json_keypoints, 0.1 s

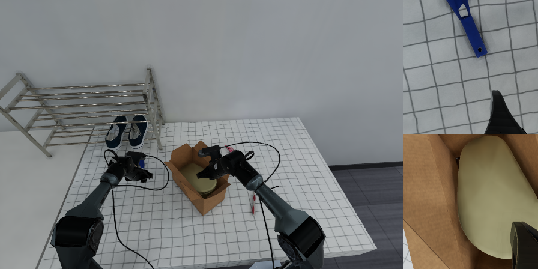R 342 -58 227, 33 30 -89, 37 -91 -17, 0. L 393 246 123, 29 -5 -96, -13 -99 1, 40. Camera -73 -9 926, 67 -3 -74, -4 -100 1
{"right": {"points": [301.7, -94.4, 334.5, 338.0, -49.3, 228.9, 345.4, -67.6, 225.6]}, "left": {"points": [357.8, 251.3, 237.9, 388.8, 215.8, 123.6, 396.8, 275.3, 123.0]}}

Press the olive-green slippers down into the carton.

{"right": {"points": [301.5, -86.0, 323.0, 336.0, -45.4, 215.1, 345.7, -62.8, 213.5]}, "left": {"points": [357.7, 251.3, 237.9, 388.8, 215.8, 123.6, 396.7, 275.3, 123.0]}}
